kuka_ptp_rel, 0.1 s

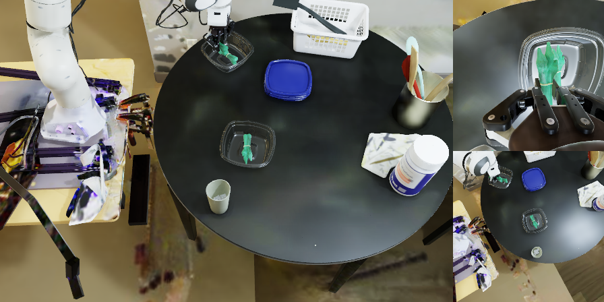R joints 21 16 7 -128 -1 143 79, 482 252 98, 0 0 -100, 77 64 0, 23. Camera 464 -888 1241, 2 51 -86, 100 -4 -1

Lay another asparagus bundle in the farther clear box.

PTP_REL {A1 -0.16, A2 0.04, A3 0.14, A4 0.02, A5 -0.07, A6 0.01, A7 0.05}
GRIP(0.0)
